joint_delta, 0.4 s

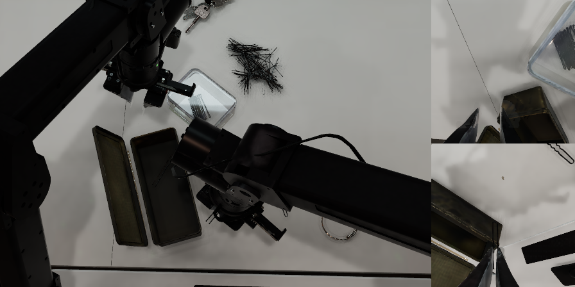R joints 63 101 79 -56 -4 103, 153 35 103, -1 22 -97, -63 -76 -17, 5. L joints -25 115 97 -78 -9 -12, 331 174 87, -8 18 -98, -26 -95 -15, 22. Camera 4 -1 844, 32 6 -95, 3 -100 -5

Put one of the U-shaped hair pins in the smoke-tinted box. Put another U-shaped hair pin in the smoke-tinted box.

R510695690494474424495 L710535538551545522502
